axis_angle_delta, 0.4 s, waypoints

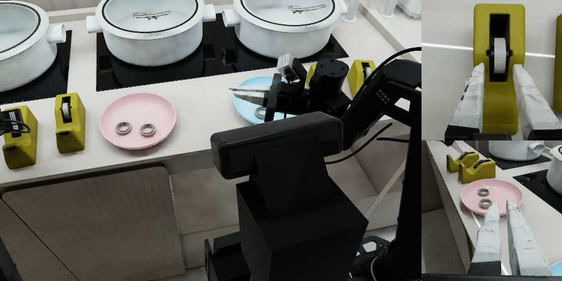R 376 -108 174, 52 85 0, 85 -52 -1, 10. L 518 403 76, 68 1 -73, 1 -100 0, 28. Camera -124 101 658, 61 -18 -77, -28 -96 0

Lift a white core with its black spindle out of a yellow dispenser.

right position: 0.1 -0.1 0.0; rotation: -0.01 0.22 -0.98 0.1; gripper: 0.9
left position: 0.0 0.0 -0.1; rotation: -0.05 0.88 -0.48 0.4; gripper: 0.0
